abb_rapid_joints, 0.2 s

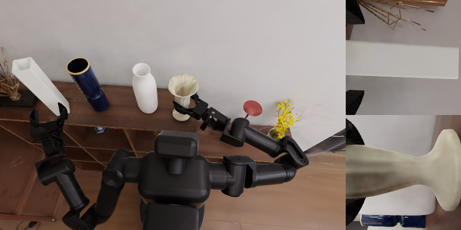R joints -40 -71 39 -148 101 -12 12, 391 5 548, 55 84 -1, -84 55 1, 77. L joints 34 17 77 -135 59 26 -8, 292 641 558, 91 39 17, 39 -92 4, 105. Camera -175 4 1358, 49 2 -87, 7 -100 1
T_ROB_R: MoveAbsJ [-39.7,-70.6,39.4,-148.1,100.6,-12.1,12.1], vmax, fine, tool0;
T_ROB_R: g_MoveTo 77.5;
T_ROB_L: MoveAbsJ [34.5,17.5,77.2,-135.4,59.5,26.2,-7.6], vmax, fine, tool0;
T_ROB_L: g_MoveTo 105.2;

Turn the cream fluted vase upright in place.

T_ROB_R: MoveAbsJ [-39.6,-70.4,39.3,-148.3,100.7,-11.5,12.2], vmax, fine, tool0;
T_ROB_R: g_MoveTo 36.1;
